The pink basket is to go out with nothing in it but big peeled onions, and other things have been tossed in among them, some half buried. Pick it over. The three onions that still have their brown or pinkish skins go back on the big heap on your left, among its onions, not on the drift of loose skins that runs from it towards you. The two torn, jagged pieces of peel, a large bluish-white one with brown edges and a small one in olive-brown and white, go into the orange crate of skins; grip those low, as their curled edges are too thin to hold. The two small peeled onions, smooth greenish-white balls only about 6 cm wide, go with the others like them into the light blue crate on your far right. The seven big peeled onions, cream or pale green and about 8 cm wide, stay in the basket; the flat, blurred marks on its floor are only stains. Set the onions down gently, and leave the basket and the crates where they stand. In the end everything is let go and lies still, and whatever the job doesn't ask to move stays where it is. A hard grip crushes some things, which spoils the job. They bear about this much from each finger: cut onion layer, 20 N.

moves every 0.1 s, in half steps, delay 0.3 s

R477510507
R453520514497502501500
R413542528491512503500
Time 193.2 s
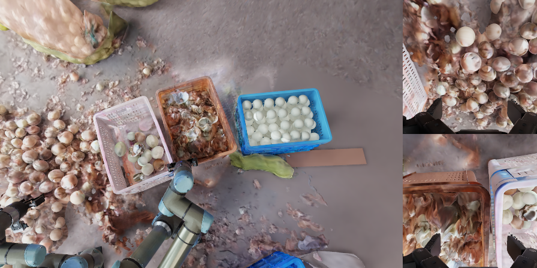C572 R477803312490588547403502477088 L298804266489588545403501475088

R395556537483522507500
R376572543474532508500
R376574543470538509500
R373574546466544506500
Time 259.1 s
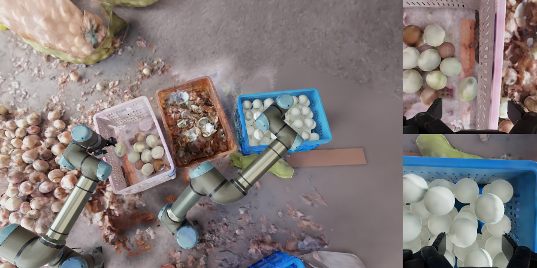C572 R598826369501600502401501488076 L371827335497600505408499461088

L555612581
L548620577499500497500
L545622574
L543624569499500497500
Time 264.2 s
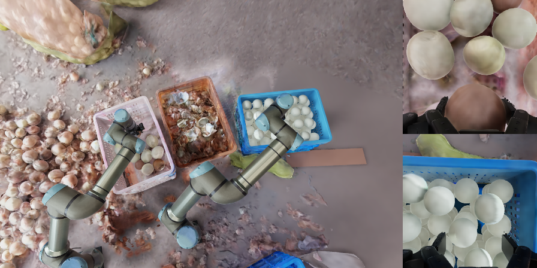C572 R598826369501600502401501488076 L392876372500600500409500458073

L447360462500498500490
L437370448500496500490
L431376441500494500490
L418392429500494500490
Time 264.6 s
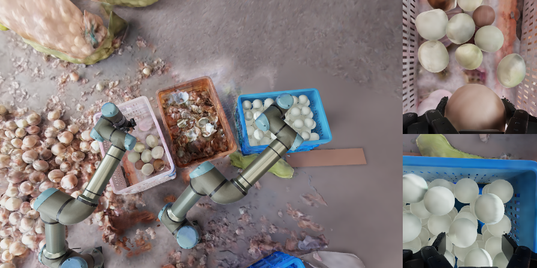C572 R598826369501600502401501488076 L385850368500600500409500458073

L410404422497494501490
L398424414497494501490
L393436410498492499490
L385460409500492500490
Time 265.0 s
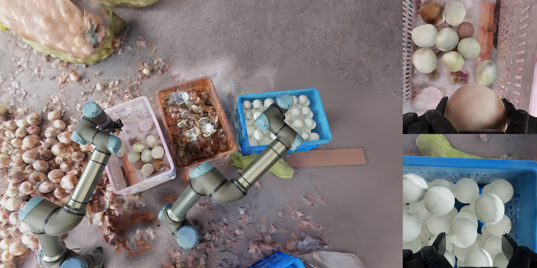C572 R598826369501600502401501488076 L373829357499600500411499455073

L382470412500492500490
L376492415500492500490
L373504418500492500490
L374524422500492500490
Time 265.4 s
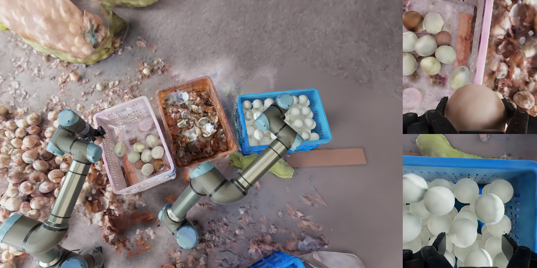C572 R598826369501600502401501488076 L354820341499600499413499451073

L375532425499492502490
L377542426500490500490
L380542424500490500490
L380546422500490500490
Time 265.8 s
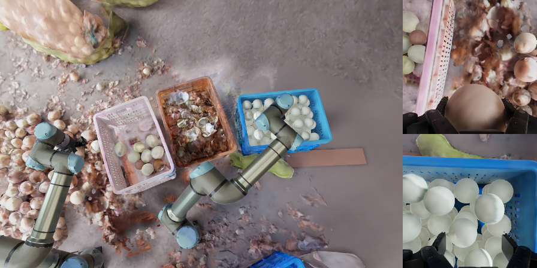C572 R598826369501600502401501488076 L331822327499600498415498447073

L383546421498492499490
L382546419500492500490
L384544417500492500490
L385544415500492500490
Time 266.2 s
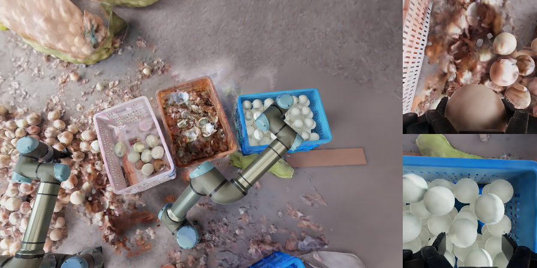C572 R598826369501600502401501488076 L310830313499600498419498442073

L385544415500492500490
L385544415500492500490
L387542414500492500490
L385542415
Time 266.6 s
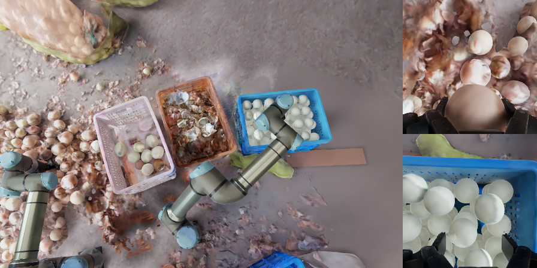C572 R598826369501600502401501488076 L289839299499600498422498438073

L385542415500496500490
L385542415
L387544416500496500490
L400542427
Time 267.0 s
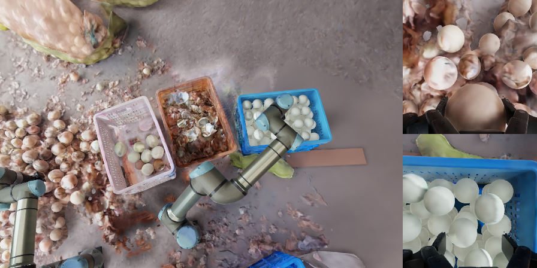C572 R598826369501600502401501488076 L268847283499600497424498435073

L411538437
L439536456
L456538468
L482536485
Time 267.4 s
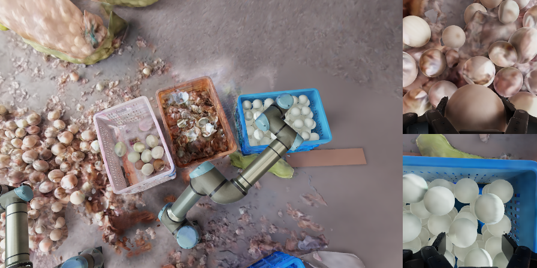C572 R598826369501600502401501488076 L249855270499600498426498433073

L492532493
L501520498
L500508500
hold
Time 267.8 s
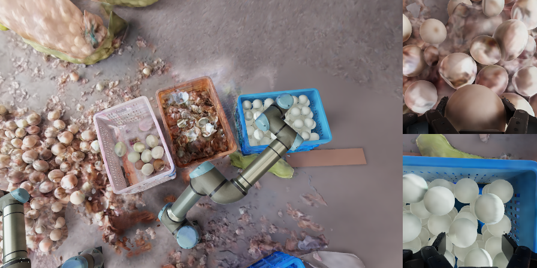C572 R598826369501600502401501488076 L242862265499600498426498433073

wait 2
L500502500
L500506500
L500510500
L501512498
L500514500
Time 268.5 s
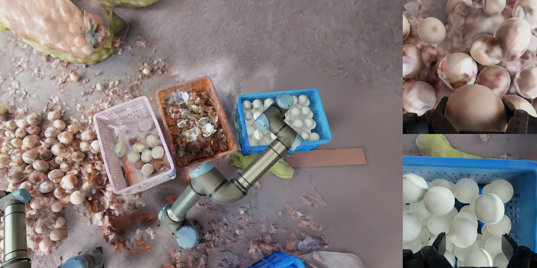C572 R598826369501600502401501488076 L242864264499600498426498433073

L500512500
L500512500
L501512498
L501514498
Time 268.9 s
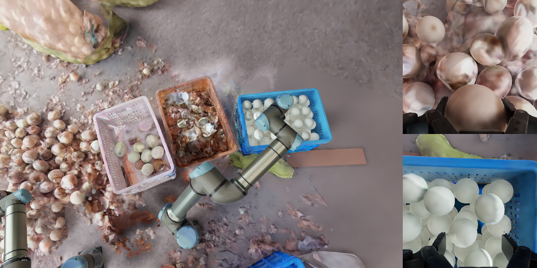C572 R598826369501600502401501488076 L242865264499600498426498433073

L500512500
L500512500
L500512500
L501514498
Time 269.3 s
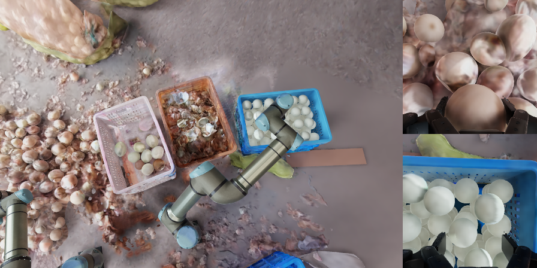C572 R598826369501600502401501488076 L242868264499600498426498433073

L500500500
L500500500
L501494498
hold
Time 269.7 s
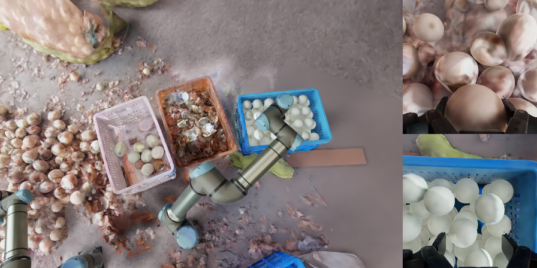C572 R598826369501600502401501488076 L242868264499600498426498433073

hold
L500498500500500500515
L500498500500500500515
L500492500500500500515
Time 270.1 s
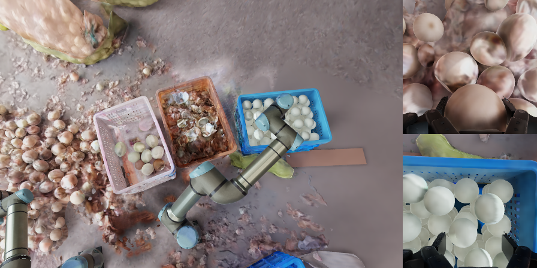C572 R598826369501600502401501488076 L242868264499600497426498433073

L500484500500500500511
L502458501
L501434503
L537424516502500501460
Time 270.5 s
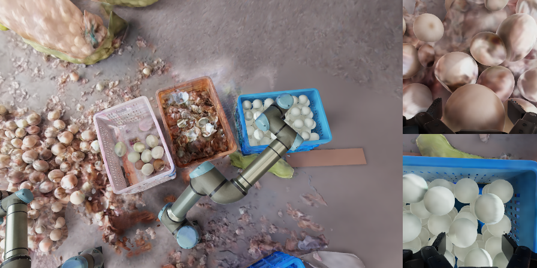C572 R598826369501600502401501488076 L242867264499600497426498433088

L572430530500500500460
L616446545500500500460
L631454550500500500460
L641462551500502500460
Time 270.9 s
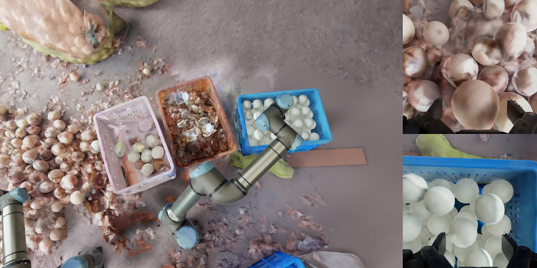C572 R598826369501600502401501488076 L245857266499600498426498433079

L642462549499502502460
L642464549497502501467
L642462549499504504483
L642464549499504504493
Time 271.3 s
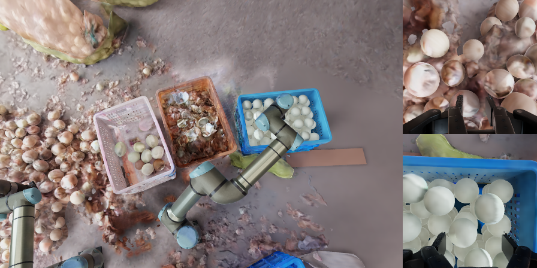C572 R598826369501600502401501488076 L268848275499600498425498434025

L642464547499506504500
L642464547
L642464547499506504500
L642466547499506504500
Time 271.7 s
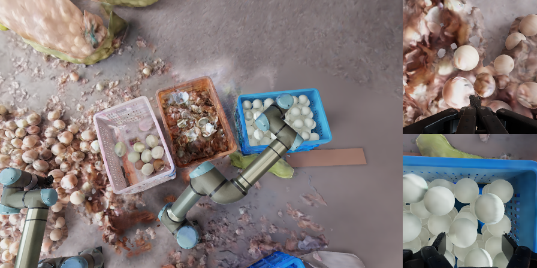C572 R598826369501600502401501488076 L297841285497600497424495435000

L642468547496506505500
L642470547497506503500
L644470548497506503500
L644474548499506504500
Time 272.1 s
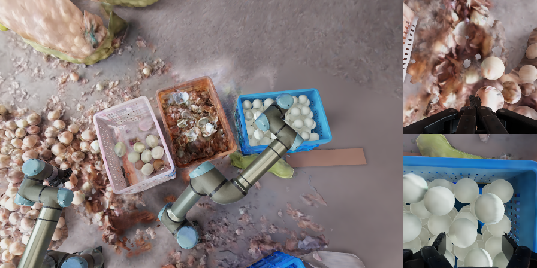C572 R598826369501600502401501488076 L319835292495600496422494438000

L644474550499506504500
L644482550499506504500
L643486552497506503500
L644504554497504503500
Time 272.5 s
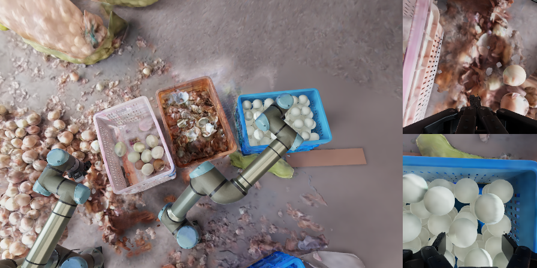C572 R598826369501600502401501488076 L345830301493600495420491441000

L642514555497504503500
L635542555
L629558555499504504500
L618586552
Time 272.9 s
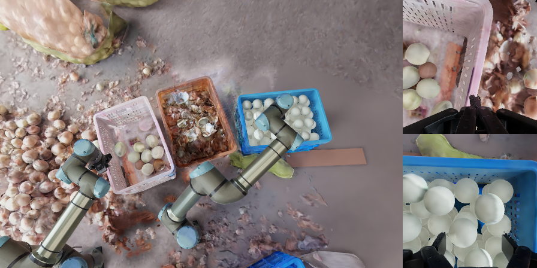C572 R598826369501600502401501488076 L371828310491599494418489444000

L613598548
L600612542
L597616538
L589622531
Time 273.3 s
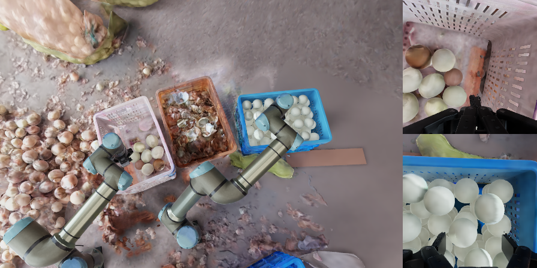C572 R598826369501600502401501488076 L394839320489599494417487446000

L585626528
L565614519
L549606512
L524574504
